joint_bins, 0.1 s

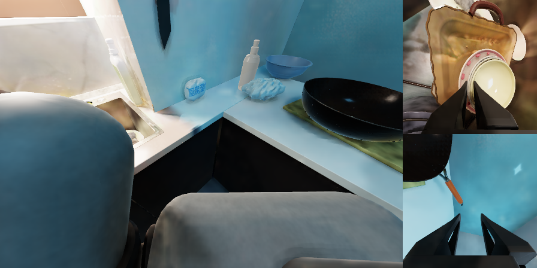R joints 59 49 128 -149 -21 38 -72, 215 -536 236, 49 -86 -13, 19 -4 98, 41. L joints -52 103 -82 -83 78 11 -55, 285 522 -124, 44 -43 -79, -16 -90 40, 12. Torso joints 359. Base. Camera 63 61 311, 70 -1 -72, -1 -100 0

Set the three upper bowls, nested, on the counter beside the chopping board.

128 128 128 128 128 128 128 119 126 129 128 125 126 132 128 7 128 128 128 128
